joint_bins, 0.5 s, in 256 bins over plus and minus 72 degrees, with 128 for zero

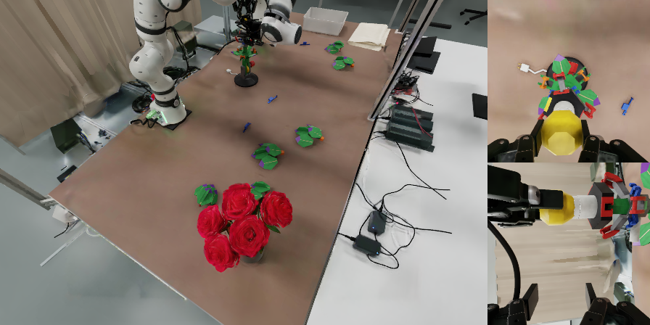R joints 12 19 22 -107 48 65 -46, 211 -129 366, -96 19 -18, 18 -3 -98, 59. L joints 2 45 -101 -101 46 92 165, 183 -19 368, 2 -2 -100, 100 4 2, 45. Camera 859 -1159 866, -32 51 -80, 86 50 -3

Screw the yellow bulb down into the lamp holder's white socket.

128 128 128 128 128 128 128 173 128 131 126 128 130 126 127 13
